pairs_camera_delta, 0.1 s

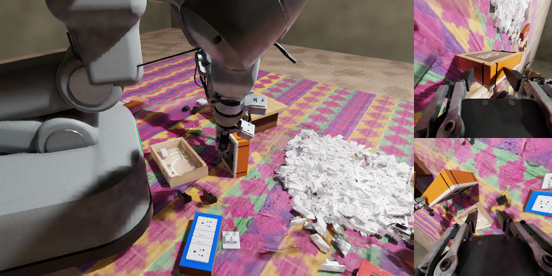R 42 44 862, -7 61 79, -10 78 -62, 43. L 76 -67 1129, 23 95 -22, 22 -27 -94, 64. Camera 663, 0 -86 -51

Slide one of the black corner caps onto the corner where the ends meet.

R: position x=-3 y=+11 z=-3 rotation rx=-1.1 ry=+3.2 rz=+4.3 grip=+1 | L: position x=-5 y=+4 z=+3 rotation rx=+0.6 ry=+0.0 rz=+0.5 grip=-6
